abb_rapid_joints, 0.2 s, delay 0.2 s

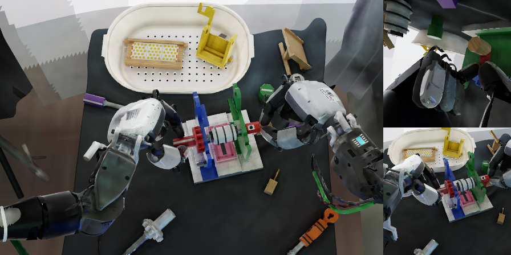R joints -43 -61 66 19 35 -41, 462 -77 76, -12 83 -54, -98 -19 -7, 1, tips 17 87 76, 17 62 79, 20 76 14, 36 76 4, 53 77 -6. L joints 33 -61 40 -81 -52 93, 415 73 83, 24 -91 -35, 95 29 -10, 17, tips 43 -91 60, 38 -47 63, 22 -65 6, 36 -66 -10, 51 -64 -22. Camera 148 15 843, 36 5 -93, 8 -100 -2
T_ROB_R: MoveAbsJ [-43.3,-60.9,65.6,19.5,34.8,-40.9], vmax, fine, tool0;
T_ROB_R: g_MoveTo 0.7;
T_ROB_R: Set_thumb [17.4,86.9,75.9];
T_ROB_R: Set_index [16.8,61.6,78.9];
T_ROB_R: Set_middle [20.0,76.1,13.7];
T_ROB_R: Set_ring [35.9,76.3,4.1];
T_ROB_R: Set_little [52.8,76.7,-5.9];
T_ROB_L: MoveAbsJ [33.2,-60.7,40.0,-81.2,-52.0,93.4], vmax, fine, tool0;
T_ROB_L: g_MoveTo 17.1;
T_ROB_L: Set_thumb [42.9,-91.4,59.8];
T_ROB_L: Set_index [37.9,-47.3,62.6];
T_ROB_L: Set_middle [22.1,-65.3,5.9];
T_ROB_L: Set_ring [36.0,-66.0,-10.0];
T_ROB_L: Set_little [51.0,-64.3,-22.3];

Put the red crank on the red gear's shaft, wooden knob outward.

T_ROB_R: MoveAbsJ [-42.9,-61.2,65.4,19.3,34.8,-40.9], vmax, fine, tool0;
T_ROB_R: g_MoveTo 0.0;
T_ROB_L: MoveAbsJ [33.2,-60.7,40.0,-81.2,-52.1,93.4], vmax, fine, tool0;
T_ROB_L: g_MoveTo 0.0;
T_ROB_L: Set_thumb [43.0,-91.7,59.8];
